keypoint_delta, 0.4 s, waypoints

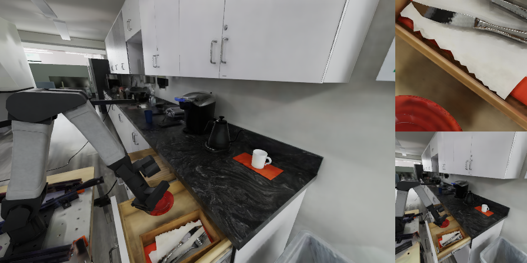R -178 516 445, 42 91 1, -42 21 -88, 17. Camera 664, 1 36 93, 100 -3 0

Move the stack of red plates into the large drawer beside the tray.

R501549502492504485506497515
